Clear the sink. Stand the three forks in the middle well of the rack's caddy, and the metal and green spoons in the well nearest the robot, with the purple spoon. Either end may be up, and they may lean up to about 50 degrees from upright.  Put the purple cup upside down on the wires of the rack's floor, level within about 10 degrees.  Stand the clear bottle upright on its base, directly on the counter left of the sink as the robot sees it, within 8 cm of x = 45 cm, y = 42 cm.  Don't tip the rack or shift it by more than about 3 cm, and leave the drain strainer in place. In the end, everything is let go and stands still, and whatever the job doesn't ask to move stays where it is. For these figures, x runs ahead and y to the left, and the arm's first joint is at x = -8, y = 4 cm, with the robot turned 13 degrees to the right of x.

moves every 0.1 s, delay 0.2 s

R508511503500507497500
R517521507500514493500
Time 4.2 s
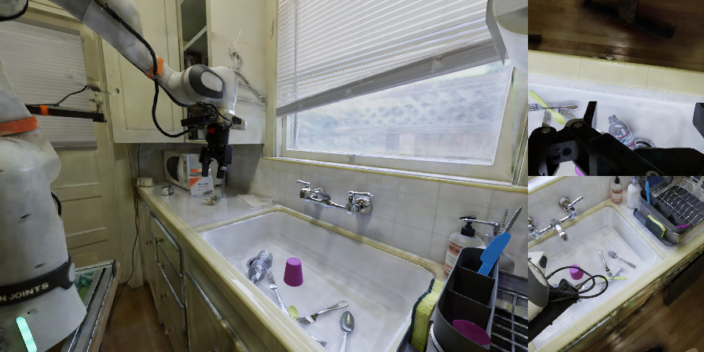C511 R458535412489597478429507570084e388432345

R533539513500522489500
R546554516499527486500
R555563519499530486500
R559567521499531486500
R562566524500531487500
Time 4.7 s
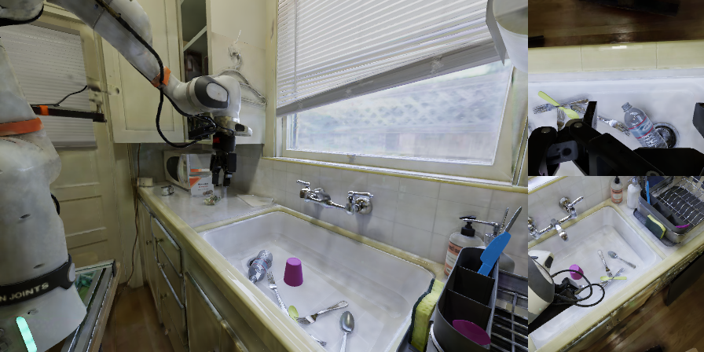C511 R468547416495598481448514585084e395433350

R565562528501530487500
R568559531503530487500
R570557531503531487500
R572557530504532486500
R574556530505532486500
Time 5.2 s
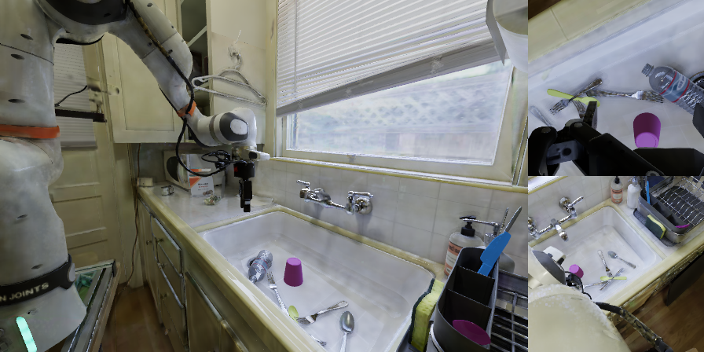C511 R488569423505598483485518597084e415440362

R574556532505533486500
R573556533506534486500
R568553531506533486500
R562551529507531486500
R548544523505525488500
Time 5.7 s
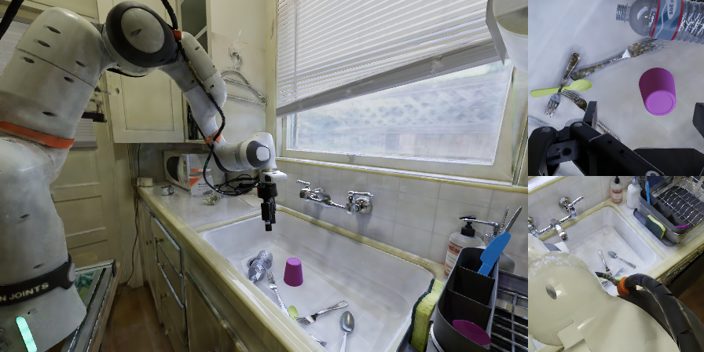C511 R512589432513598486528509595084e433454373

R536537517504519490500
R524523512502512493500
R516511508501507495500
R512502505500503496500
R510498503500502497500
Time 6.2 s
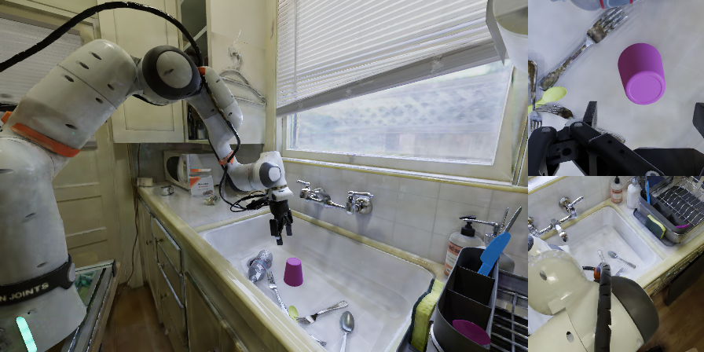C511 R522602437519597487550502587084e440466381

R508498502500501497500
R507499501
R505500501
R503501501
R501502501
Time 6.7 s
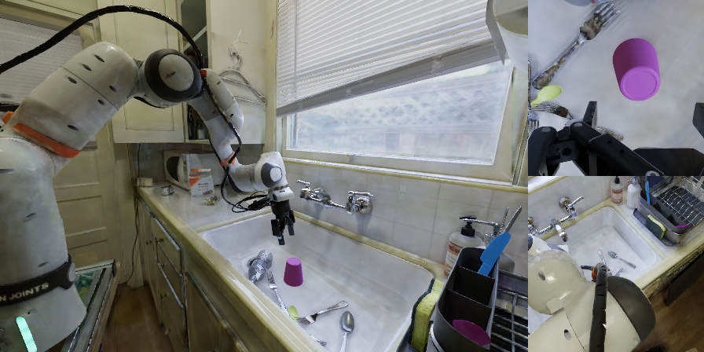C511 R524601438521597487551500586084e440467382

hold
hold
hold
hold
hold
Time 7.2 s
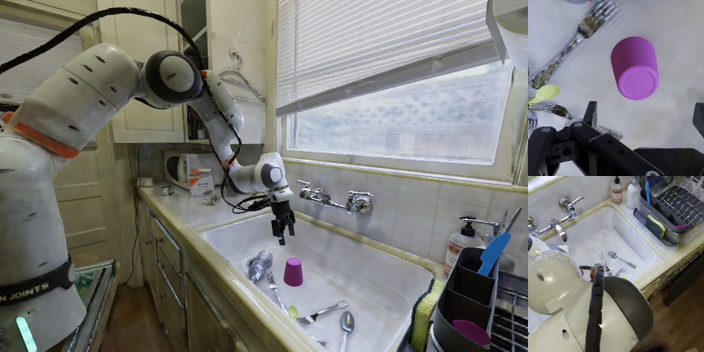C511 R524602438522597487551500586084e441469383

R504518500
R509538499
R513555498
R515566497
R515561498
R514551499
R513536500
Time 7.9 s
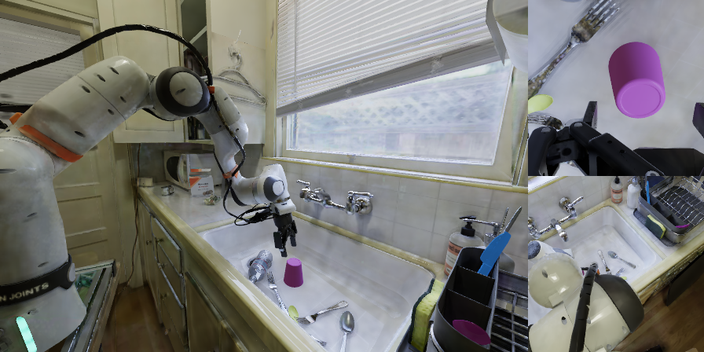C511 R527618436521597487551500586084e445477386

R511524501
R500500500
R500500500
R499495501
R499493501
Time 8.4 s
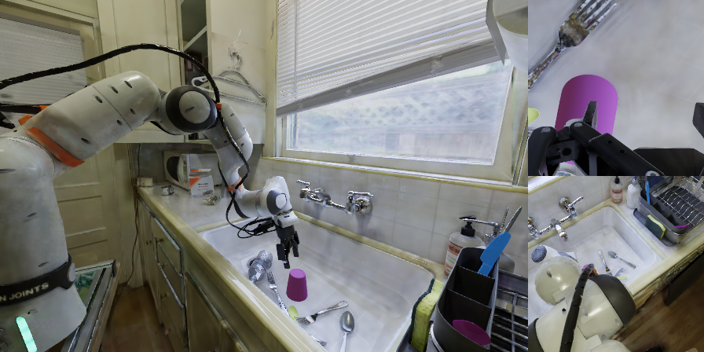C511 R529625436522597487551500586084e447484388

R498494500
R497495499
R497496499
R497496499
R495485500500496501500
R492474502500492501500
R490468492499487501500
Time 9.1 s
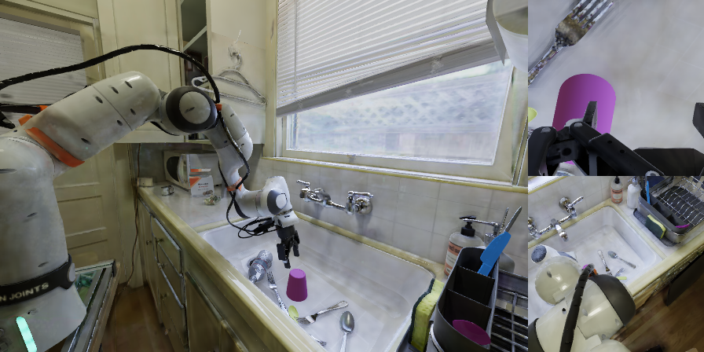C511 R530624437522597488551499586084e447483387

R487467481499482502500
R486476465499480502500
R488485452500480503500
R489495446500480503500
R490500445500480503500
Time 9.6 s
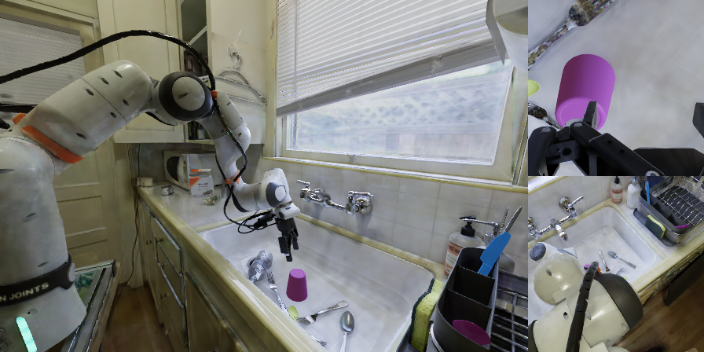C511 R530615432525596490536500593084e446477384

R491510461501484503500
R493518476501489502500
R495524490501492502500
R498530498501494502500
R501530501501495501500
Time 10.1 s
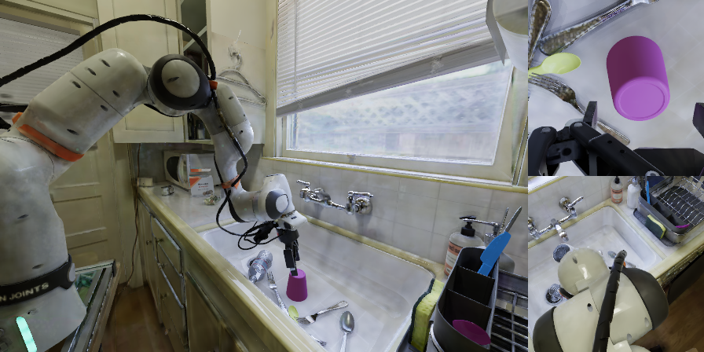C511 R530619417525597493523501597084e449474377

R505527501501496501500
R508521501501496500500
R510516501500496500500
R509511500500497500500
R508508500500497500500
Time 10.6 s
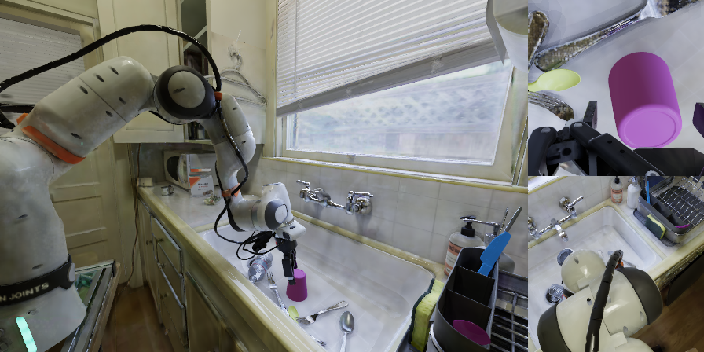C511 R529626417523597494522501598084e451478378

R506506500500497500500
R505505499500497500500
R505505499500497500500
R504505499
R503504500
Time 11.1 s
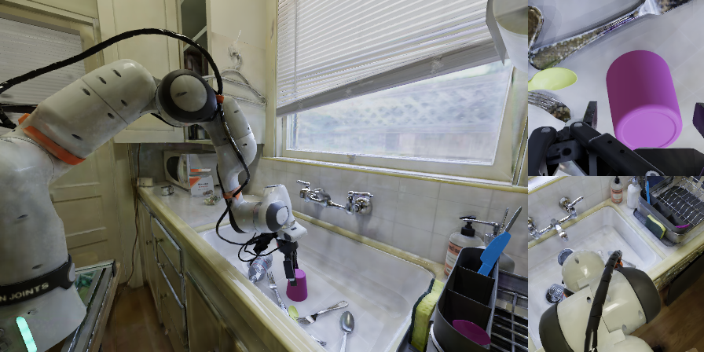C511 R530627418524597494521501598084e452480378

R502502501
hold
R499500502
R498499502
R498499501
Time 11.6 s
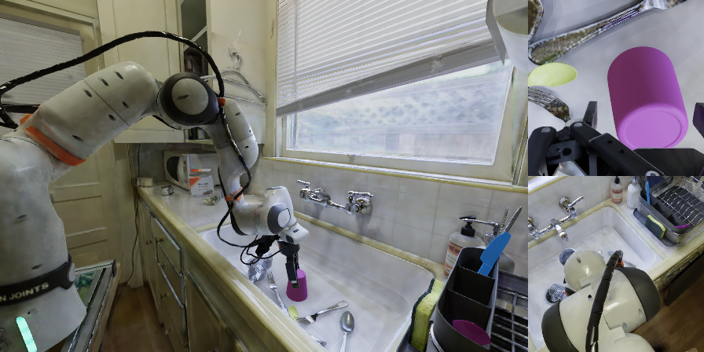C511 R531628417524597494519501598084e453481378

R498499501
hold
hold
hold
hold
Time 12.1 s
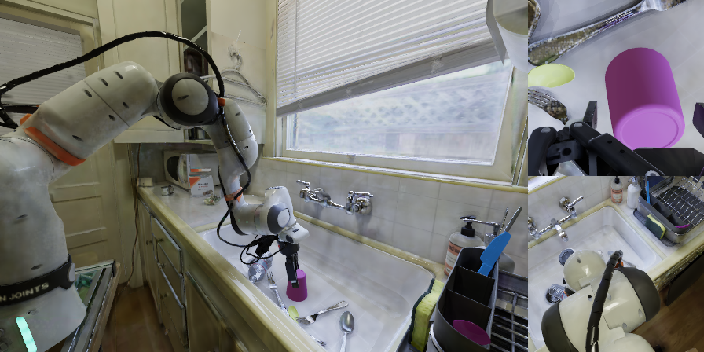C511 R531628418524597495519501598084e453481378

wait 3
R500501499500500500460
R501503499501500499460
R501503499501500499460
R501503499500500500460
R500503499500500500460
R500502499500500500460
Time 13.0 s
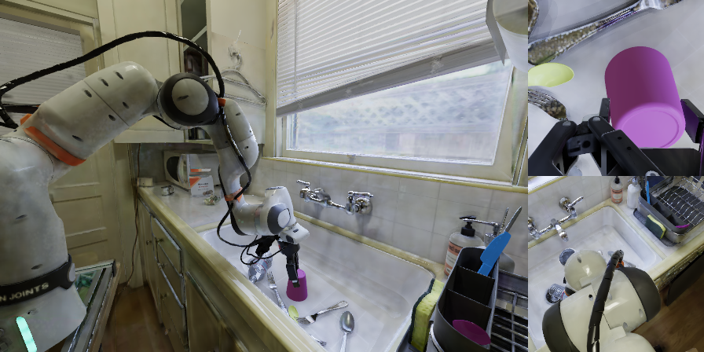C511 R531628418524597496519500598062e453481378

R501488495500501500460
R502474491500502500460
R507451477500503500490
R509431464499504501490
R510419449499505502490
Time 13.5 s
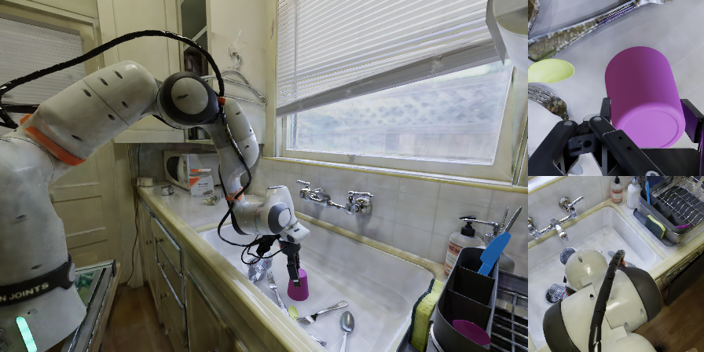C511 R533625417525597496520499598062e452478375

R508415440498506503490
R505418436498506503490
R502423435499505503490
R501428435499505504490
R501431435499505504490
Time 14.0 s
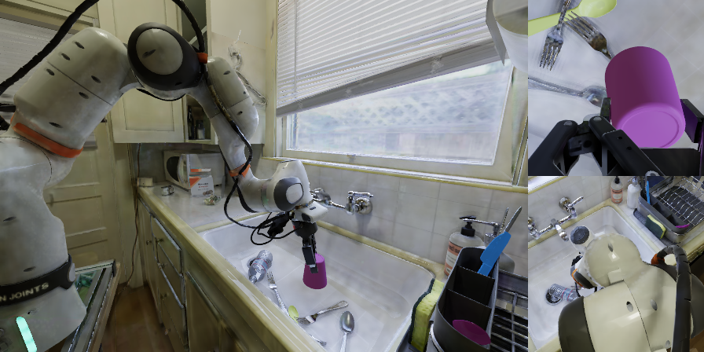C511 R544598397527596494526498596062e447463362

R503433435499505504490
R504434436500505504490
R505436437500505503490
R507437437500505503490
R509439437500506503490
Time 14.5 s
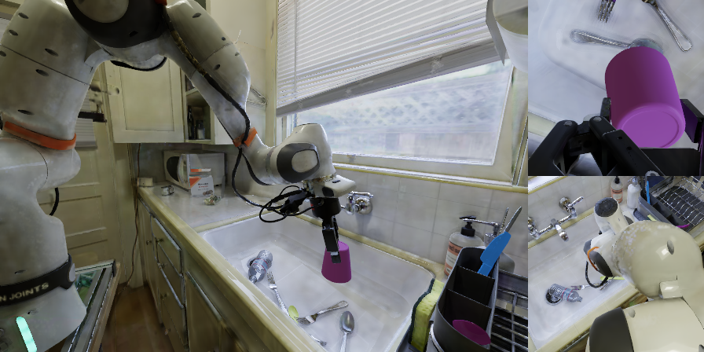C511 R551574372526596492533499595062e439451350

R512439438501506503490
R516440438501506503490
R519442437501506503490
R523445435501507503490
R526448435501508503490
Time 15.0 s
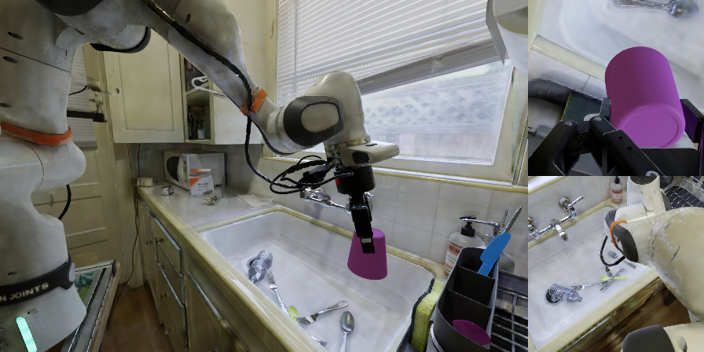C511 R558552346525596489540500592062e433446342

R531455434502508502490
R537462434502508502490
R542478439502507502490
R546491445502507503490
R542502460502505503490
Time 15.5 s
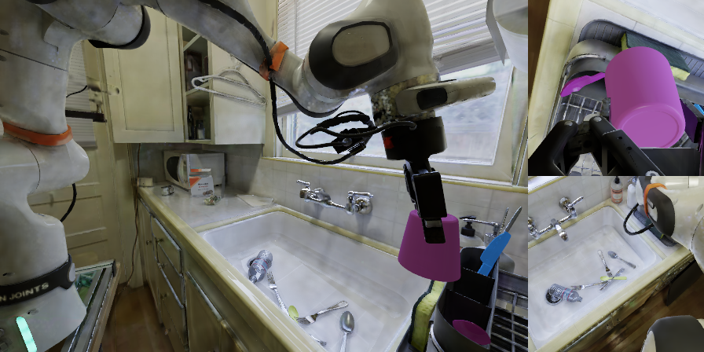C511 R568534318524596486550500587062e435448337

R538508472502503502490
R528507487502501502490
R518504498
R511500504
R506498507
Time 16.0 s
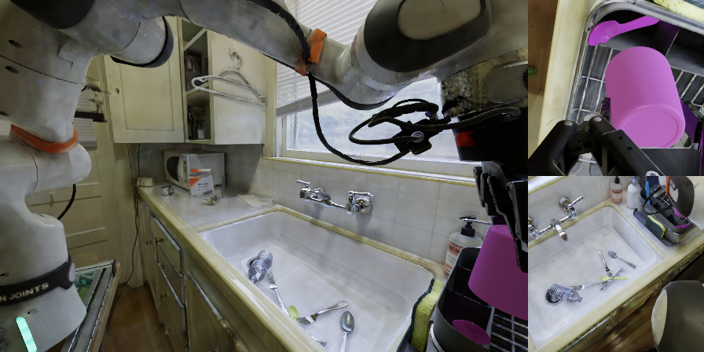C511 R578536304522596485554501584061e445456332

R503497507
R502498507
R502499506
R502500504
R501501502
